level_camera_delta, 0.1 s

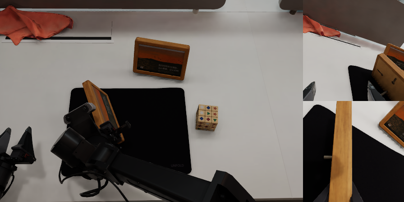R -106 752 349, -1 64 77, 86 -40 33, 21. L -312 720 320, 17 8 98, 91 -39 -12, 62. Camera 857, 2 87 50, 100 -3 0

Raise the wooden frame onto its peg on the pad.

R508493515505510503479 L500500500500500500501
